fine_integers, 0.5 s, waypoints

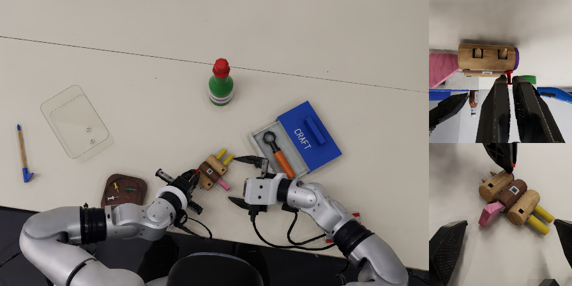R 258 -15 35, 17 86 -48, 94 0 34, 80. L 257 72 37, 69 -31 -66, 42 91 0, 5. Camera 88 7 970, 25 3 -97, 14 -99 0
25836,-1544,3524,-14891,-18227,-12329,8004,25734,7209,3667,4884,22441,-2227,518

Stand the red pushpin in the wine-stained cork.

25835,-1555,3515,-14880,-18229,-12338,8134,25621,7340,3482,4924,22498,-2226,1592
